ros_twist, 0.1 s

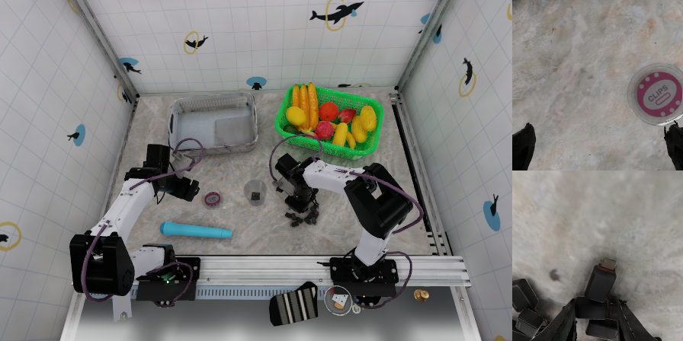R 213 -123 14, -1 -1 -100, 77 -64 0, 28. L 255 264 98, 37 -17 -91, -41 -91 0, 92. Camera -176 -29 971, 48 5 -87, 2 -100 -5

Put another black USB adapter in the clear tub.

right_twist: {linear: {x: -0.003, y: -0.002, z: 0.144}, angular: {x: 0.00, y: 0.00, z: 0.00}}
right_gripper: {position: 0.003}
left_twist: {linear: {x: 0.000, y: 0.000, z: 0.000}, angular: {x: 0.00, y: 0.00, z: 0.00}}
left_gripper: {position: 0.092}
